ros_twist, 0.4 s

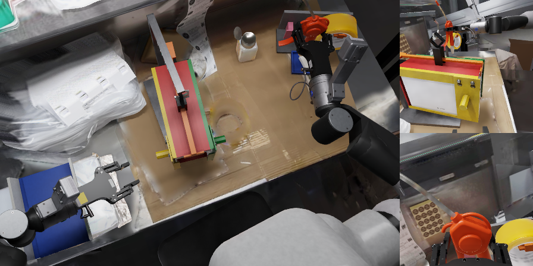R 441 -409 224, 90 -41 -11, -43 -85 -32, 60. L 355 144 158, 3 -94 -35, -100 -1 -6, 41. Camera 135 75 1077, 24 -13 -96, -49 -87 0

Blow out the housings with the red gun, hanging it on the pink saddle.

right_twist: {linear: {x: 0.009, y: -0.017, z: -0.003}, angular: {x: 0.08, y: -0.05, z: -0.19}}
right_gripper: {position: 0.019}
left_twist: {linear: {x: 0.000, y: 0.000, z: 0.000}, angular: {x: 0.00, y: 0.00, z: 0.00}}
left_gripper: {position: 0.042}
